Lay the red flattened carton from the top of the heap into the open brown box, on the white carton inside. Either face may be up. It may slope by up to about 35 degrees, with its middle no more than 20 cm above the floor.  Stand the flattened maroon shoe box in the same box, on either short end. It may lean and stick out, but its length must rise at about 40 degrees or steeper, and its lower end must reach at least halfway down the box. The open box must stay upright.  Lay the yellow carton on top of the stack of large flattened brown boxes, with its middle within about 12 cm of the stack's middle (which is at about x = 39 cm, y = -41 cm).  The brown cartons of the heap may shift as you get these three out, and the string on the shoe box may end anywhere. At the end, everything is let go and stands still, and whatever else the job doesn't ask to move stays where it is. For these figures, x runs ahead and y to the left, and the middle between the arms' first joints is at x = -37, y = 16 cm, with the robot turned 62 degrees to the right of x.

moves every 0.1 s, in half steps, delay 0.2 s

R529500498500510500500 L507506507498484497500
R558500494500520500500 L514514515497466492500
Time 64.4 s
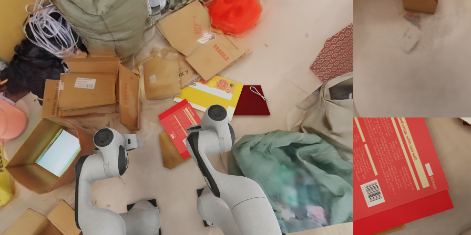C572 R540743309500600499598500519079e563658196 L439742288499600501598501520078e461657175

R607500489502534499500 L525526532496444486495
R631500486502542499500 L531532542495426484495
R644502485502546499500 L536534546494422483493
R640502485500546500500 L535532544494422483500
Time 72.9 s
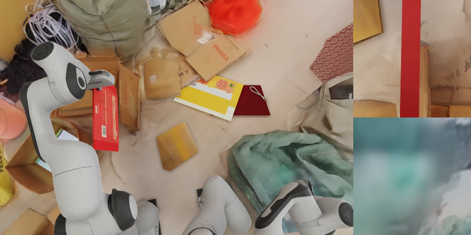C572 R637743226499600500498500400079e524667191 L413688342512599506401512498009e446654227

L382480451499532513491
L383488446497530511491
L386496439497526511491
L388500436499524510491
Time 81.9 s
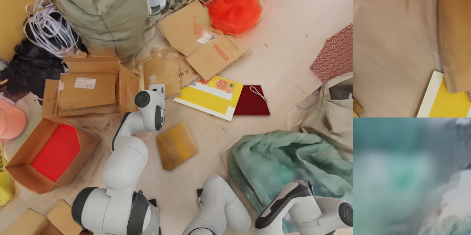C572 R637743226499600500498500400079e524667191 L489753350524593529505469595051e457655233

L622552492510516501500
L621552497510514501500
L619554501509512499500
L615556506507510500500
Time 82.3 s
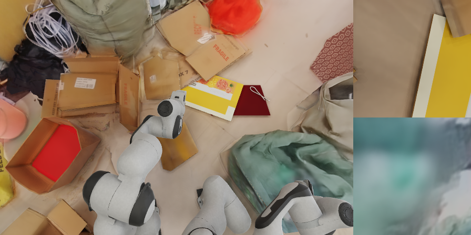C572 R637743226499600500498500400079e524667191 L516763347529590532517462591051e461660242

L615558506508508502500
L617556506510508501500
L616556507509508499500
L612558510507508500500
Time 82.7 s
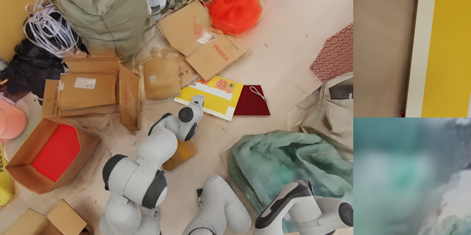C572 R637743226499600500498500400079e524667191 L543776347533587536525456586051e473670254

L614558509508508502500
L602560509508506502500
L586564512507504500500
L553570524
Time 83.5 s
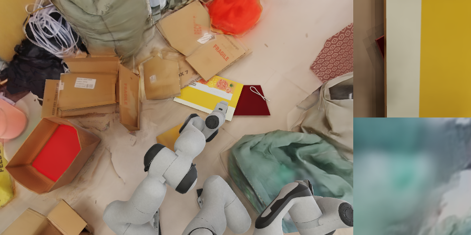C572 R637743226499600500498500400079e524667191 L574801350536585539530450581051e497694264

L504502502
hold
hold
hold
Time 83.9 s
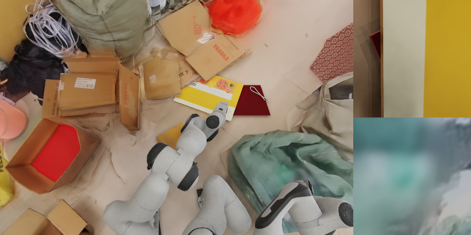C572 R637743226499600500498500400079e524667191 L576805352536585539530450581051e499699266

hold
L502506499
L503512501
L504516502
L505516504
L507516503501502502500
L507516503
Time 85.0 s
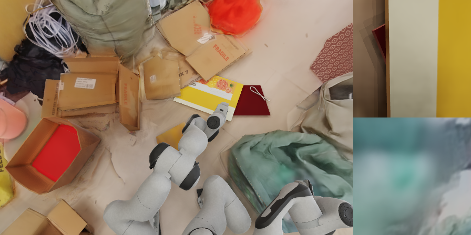C572 R637743226499600500498500400079e524667191 L577810352535585539532450581051e501703266

L504508502
L501504502
L500506500
L501506502
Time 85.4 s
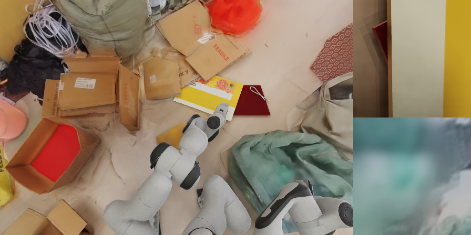C572 R637743226499600500498500400079e524667191 L577812352535585539532450581051e501704267

L501506502
L503506501
L503506501
L500500500
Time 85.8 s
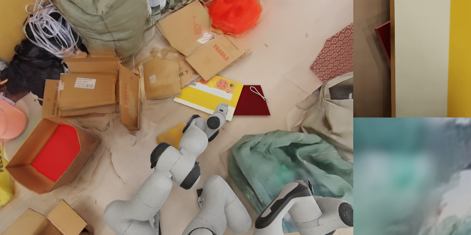C572 R637743226499600500498500400079e524667191 L577813352535585539532450581051e502705267

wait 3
L501498502
L502496503
L509496511
L516498518
L516502518
L514506515
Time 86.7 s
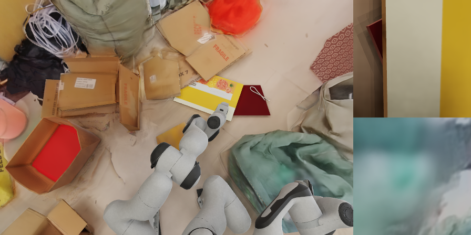C572 R637743226499600500498500400079e524667191 L578812354535585539532450581051e502706267

L506504506
L502502503
L501500502500500500460
L501500502500500500460
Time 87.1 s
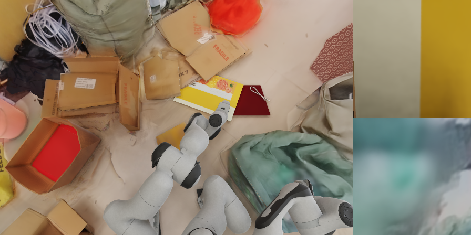C572 R637743226499600500498500400079e524667191 L580812356535585539532450581051e502708267

L501500502500498500464
L498502501500498500475
L498502501500500500476
L498500501500500500477
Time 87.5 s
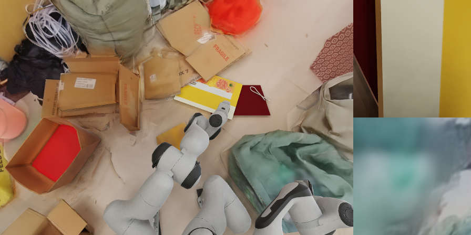C572 R637743226499600500498500400079e524667191 L580812356535585540531450581024e503708267

L499500503500500500477
L498486501505500497490
L498472501508502495490
L495446496515504490490
L493432493519504488479
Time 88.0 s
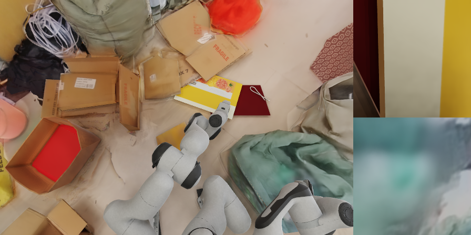C572 R637743226499600500498500400079e524667191 L581810356537583542530446579022e502706267

L488424481519504488480
L487430468514506491483
L485426453507506496484
L481424443503506498486
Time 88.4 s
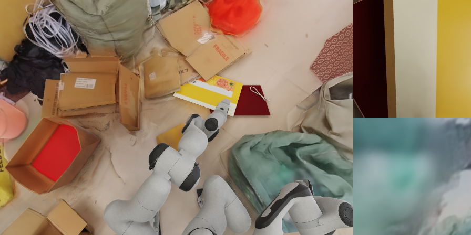C572 R637743226499600500498500400079e524667191 L578796355544574551528435571015e499696263

L475422438501506502486
L473422439501506502487
L475408445502506503490
L476396454505508504489
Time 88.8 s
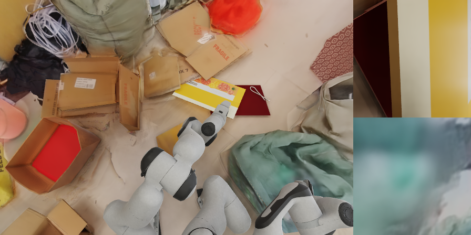C572 R637743226499600500498500400079e524667191 L573780345545573551531434568011e493681256

L477380467506508506490
L476376477504508507491
L479372497504508507492
L480374513505508508494
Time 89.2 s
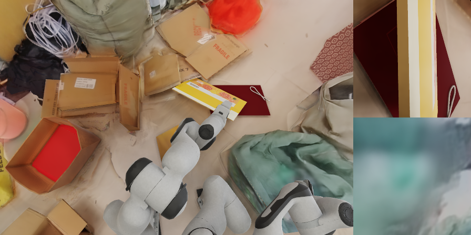C572 R637743226499600500498500400079e524667191 L568757339545573551536432564006e484667245

L483376525508508509494
L486374530508508509493
L492400521506506506493
L495428515503506505493
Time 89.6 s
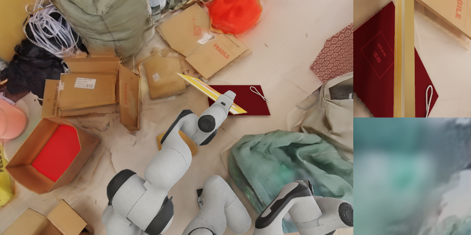C572 R637743226499600500498500400079e524667191 L563731344543573553544432559007e475660236

L503472505
L503490501
L502500496
L504498495
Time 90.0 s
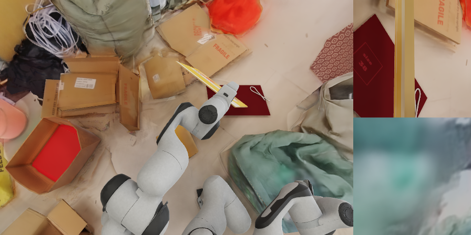C572 R637743226499600500498500400079e524667191 L562722346542574552547433557007e472658234

L503496498
L503496498
hold
hold
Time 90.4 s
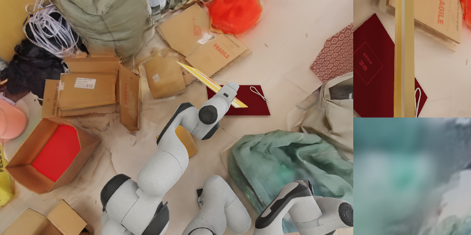C572 R637743226499600500498500400079e524667191 L562722346543574553547432557006e472658234

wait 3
L480486510501494497494
L461472520501490497494
L426446537501482497494
L410434545498478497494
L399428550500476496494
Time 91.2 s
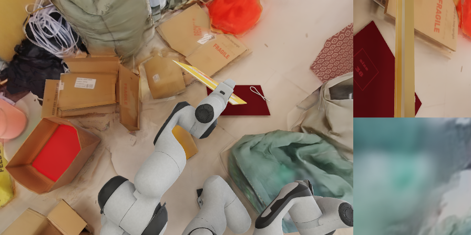C572 R637743226499600500498500400079e524667191 L557718349541572555542431559006e470657232

L401434548500478496494
L397442546500478496494
L391446545499478498494
L383452543498478501494
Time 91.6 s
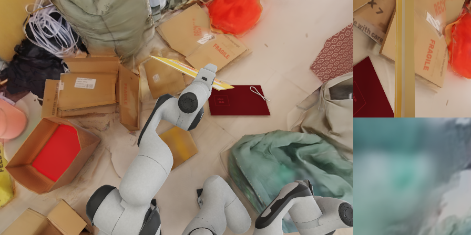C572 R637743226499600500498500400079e524667191 L536703359534571562529429565006e465654228

L381456540498478501494
L376460540500478500494
L374460539500478500494
L374462537498478501494
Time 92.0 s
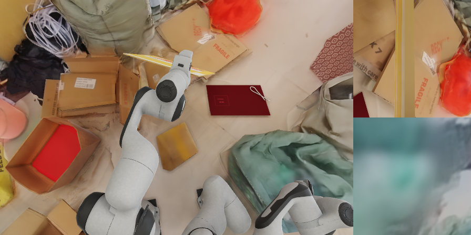C572 R637743226499600500498500400079e524667191 L507692369523571567516429569006e460653225

L374462537498478501494
L373470531500480500494
L371480524500480500494
L370492518498482501494
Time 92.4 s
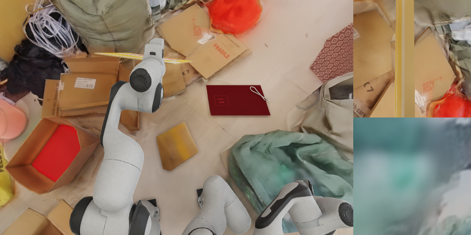C572 R637743226499600500498500400079e524667191 L483685375513571569506429571006e457653225

L366494513498484501494
L367504506500486500494
L365510503500486500494
L365514500500486500494
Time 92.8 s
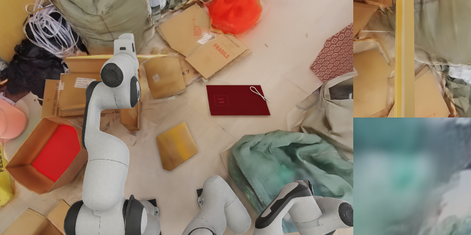C572 R637743226499600500498500400079e524667191 L451684378503571570496430571006e454653226

L365514500500488500494
L365512500500488500494
L366512502500486500494
L395508502500490500494
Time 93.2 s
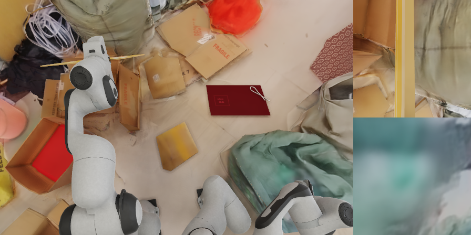C572 R637743226499600500498500400079e524667191 L422687377496571570489430570006e450654228

L424506503500494500494
L470502505
L490500504
L505500504
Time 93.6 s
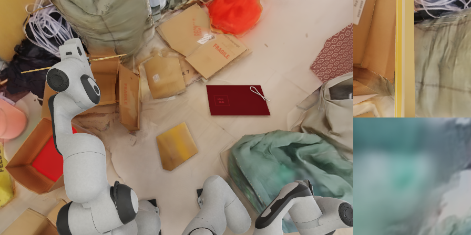C572 R637743226499600500498500400079e524667191 L404688377491571570484430569006e448655231

L502500503
hold
hold
R499498524500490500493 L495518508
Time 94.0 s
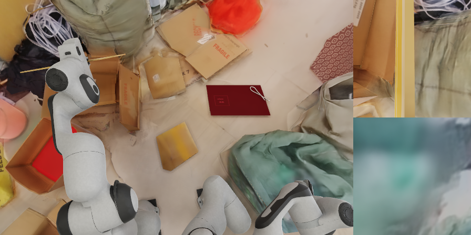C572 R637743226499600500498500400079e525667191 L405688377492571570485430569006e448655232

R496496550500480500493 L493538511
R491494598500468500485 L486572518503498501494
R489494621500458500490 L482590521506496501494
R489492632500454500479 L481600522506496501494
R491492629500456500494 L483596522504498500494
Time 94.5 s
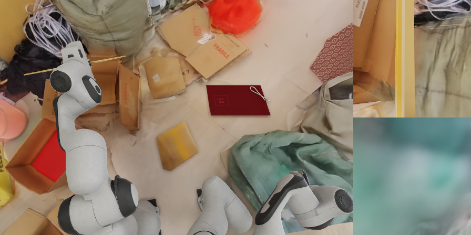C572 R635742244500600500521500402049e531665190 L402701380491570570483429569006e447657237

R491490624501458502479 L490588514506498498494
R486494627501458502495 L493586507509498499494
R482498625502458503482 L500582493509498499494
R476502624503460505500 L505578485507500500494
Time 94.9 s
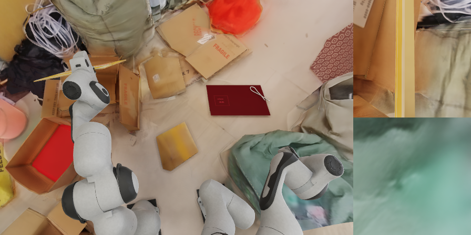C572 R632740270500600500551500414022e545660193 L400720383490568573481427566006e446661244

R470508621504462507491 L511570472494506499494
R465512621505464508500 L515566464483510496495
R458516621506466510500 L518562461472514494505
R456518618505466511500 L519562459469516496500
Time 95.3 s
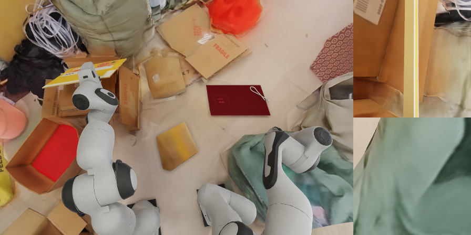C572 R626742296495600503574505433017e557655204 L401736379493570571482429568007e444662247

R454520619505466511493 L524562463467518497514
R454520619505466511493 L526560470467516497500
R455520620507468512500 L524558478471514495505
R457518619507468512500 L518552484476510496495
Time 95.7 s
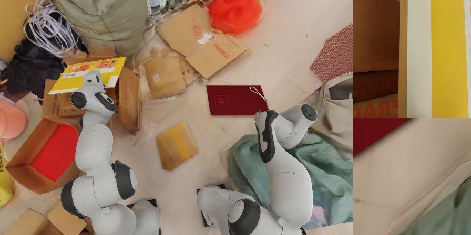C572 R615746321487599504588513454006e565652222 L406748371503584554490447584021e444662247

R457524612506468513500 L517550489482508497506
R455528604506468513500 L517546494486506500515
R451540583505472516493 L513536499490504499513
R449550565505476516493 L509526499493504500506
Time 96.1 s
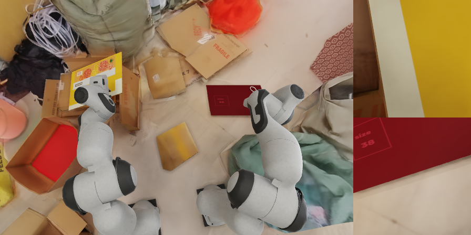C572 R605751344478597504595523477007e566653243 L410758369508591542494459591025e444664249

R447568536503480519500 L503512498497502499534
R446578520503482519500 L502502499497500499531
R443590500504484521500 L502500499500500500519
R443594491504486521500
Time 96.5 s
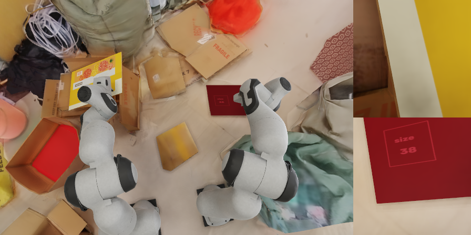C572 R594765353465594502593535493000e565657259 L411761369509592539496461592060e444665251

R455578488502490518500 L501504497
R468556494500494512500 L501504497
R487520501502498506500
R497504502
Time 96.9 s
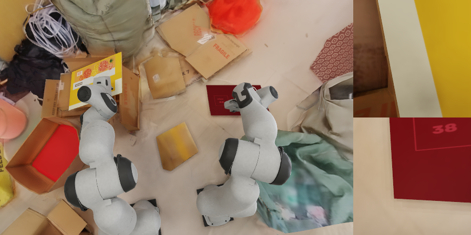C572 R584781351454589499589546500000e564661267 L411762369509592539496461592060e444665251

R503498501
hold
hold
hold
